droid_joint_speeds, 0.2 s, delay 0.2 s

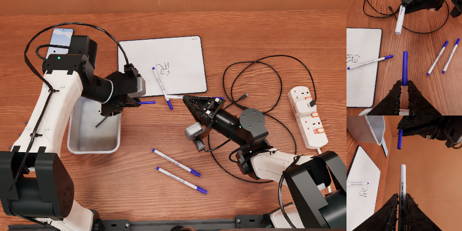R joints 23 91 22 66 -31 -89, 324 -22 179, 60 80 -4, 6 1 100, 8. L joints -4 99 81 -67 41 82, 322 116 179, 2 -66 -75, -100 -4 1, 7. Camera 7 24 905, 35 -1 -93, -3 -100 0

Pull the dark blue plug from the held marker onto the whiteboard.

[0.00, 0.00, 0.01, 0.00, 0.00, 0.00, 0.98, 0.00, -0.01, 0.00, -0.01, 0.00, 0.00, 0.99]
